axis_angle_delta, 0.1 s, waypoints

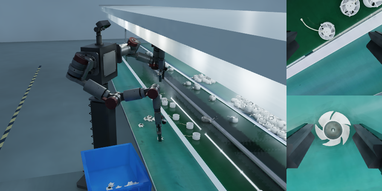R 525 -276 14, 11 2 -99, 28 -96 1, 51. L 319 469 182, 1 0 -100, 0 -100 0, 83. Camera 934 -1742 871, -32 88 -34, 94 34 0

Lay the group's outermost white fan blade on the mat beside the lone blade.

right position: 0.0 0.0 1.2; rotation: 0.72 0.66 -0.24 0.8; gripper: 5.2
left position: 0.0 0.0 0.0; rotation: 0.75 -0.02 -0.66 0.1
